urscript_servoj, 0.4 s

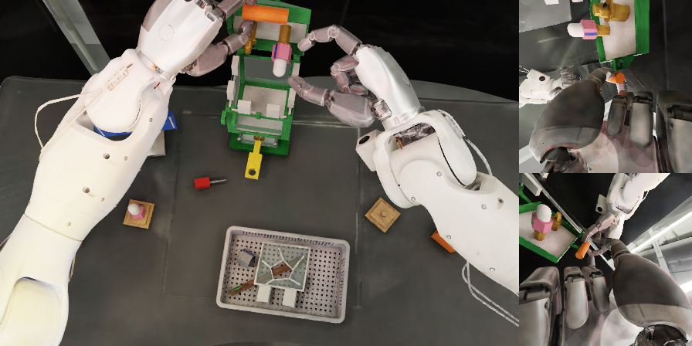R joints 79 -48 12 95 -57 -22 -5, 574 -41 379, 31 91 -27, -94 26 -19, 37, tips -50 -70 199, -47 -117 199, -25 -77 96, -5 -80 91, 13 -87 82. L joints 68 -25 37 62 -120 -25 18, 659 31 377, 60 -70 -39, 49 -6 87, 17, tips -42 82 193, -43 109 194, -25 77 98, -4 79 93, 14 85 83. Camera 237 13 950, 30 0 -95, 1 -100 0
servoj([1.3764, -0.8421, 0.2146, 1.6499, -0.9989, -0.3761, -0.0934]) # right
rq_move(157) # right
set_thumb([-0.050, -0.070, 0.199]) # right
set_index([-0.047, -0.117, 0.199]) # right
set_middle([-0.025, -0.077, 0.096]) # right
set_ring([-0.005, -0.080, 0.091]) # right
set_little([0.013, -0.087, 0.082]) # right
servoj([1.1924, -0.4357, 0.6491, 1.0749, -2.0945, -0.4310, 0.3189]) # left
rq_move(208) # left
set_thumb([-0.042, 0.082, 0.193]) # left
set_index([-0.043, 0.109, 0.194]) # left
set_middle([-0.025, 0.077, 0.098]) # left
set_ring([-0.004, 0.079, 0.093]) # left
set_little([0.014, 0.085, 0.083]) # left

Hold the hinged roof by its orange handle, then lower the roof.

servoj([1.4455, -0.7876, 0.1002, 1.5570, -1.1392, -0.5008, -0.0548]) # right
rq_move(152) # right
set_thumb([-0.050, -0.071, 0.199]) # right
rq_move(255) # left
set_thumb([-0.043, 0.081, 0.194]) # left
